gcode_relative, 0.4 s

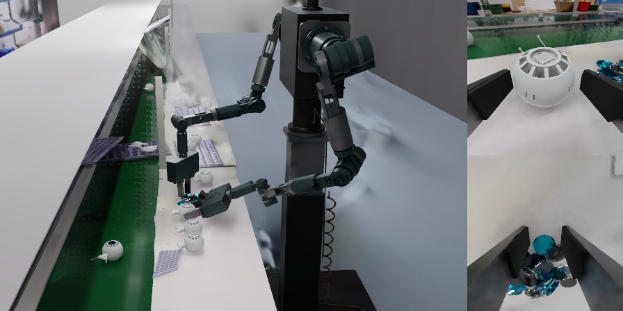R 498 -146 12, 0 0 -100, -59 -81 0, 36. L 469 66 33, 87 -20 -45, -23 -97 0, 80. Base. Camera 433 1750 860, -7 -94 -34, -100 7 0

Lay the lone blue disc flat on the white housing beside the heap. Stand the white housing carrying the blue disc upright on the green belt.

T1 G91 G1 X-3.7 Y5.5 Z0.0 A0.2 B-0.4 C0.0 S30.4
T2 G91 G1 X12.4 Y-2.6 Z-1.1 A-0.2 B0.1 C0.2 S76.2
